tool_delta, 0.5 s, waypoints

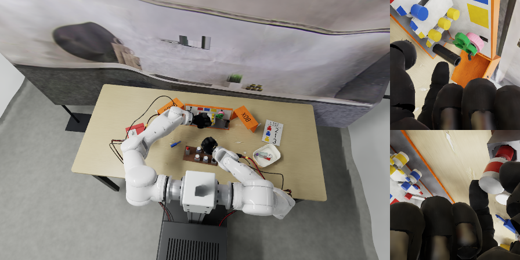R 95 1295 535, -3 100 7, 42 7 -91, 19, tips -36 -146 185, -18 -169 182, -25 -129 97, -21 -133 86, 2 -125 79. L 90 1249 702, 22 91 35, 97 -25 3, 28, tips -36 129 201, -15 162 195, -20 121 109, -9 124 99, -1 122 84. Camera 1372, 1 89 46, 100 -1 0

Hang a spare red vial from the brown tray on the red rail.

R524475428521447513481t500500500i500500500m500500500l500500500 L476512418446487463502t500500500i500499500r500500500
